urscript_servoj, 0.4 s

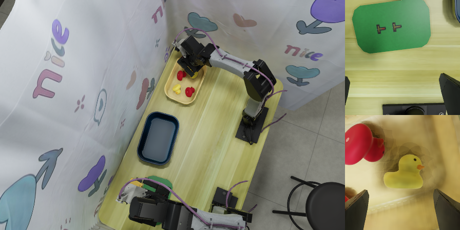R joints -19 100 72 -39 0 1, 350 -351 77, 36 -13 -92, -34 -94 0, 63. L joints 11 86 111 -86 5 10, 282 274 313, 50 1 -87, -1 -100 -1, 87. Camera 234 183 1348, 9 -22 -97, -93 -38 0
servoj([-0.3340, 1.7422, 1.2501, -0.6833, 0.0054, 0.0142]) # right
rq_move(69) # right
servoj([0.1863, 1.4963, 1.9402, -1.5027, 0.0841, 0.1718]) # left
rq_move(0) # left

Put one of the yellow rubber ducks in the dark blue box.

servoj([-0.3416, 1.8330, 1.1297, -0.5118, 0.0004, 0.0017]) # right
rq_move(72) # right
